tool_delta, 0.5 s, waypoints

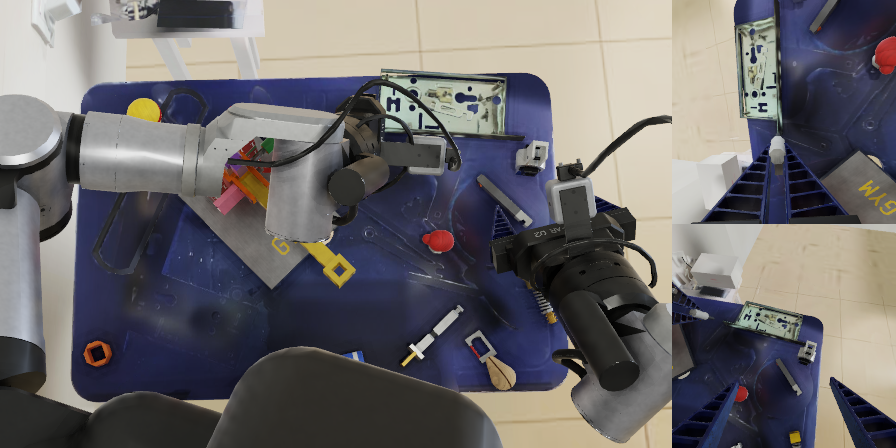R 236 950 203, -16 66 73, 97 -3 24, 92. L 52 1027 300, 34 87 36, -6 40 -91, 14. Camera 1166, 0 98 18, 100 0 0

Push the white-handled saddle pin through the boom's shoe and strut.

R500500500500500500501 L489522435531508559486
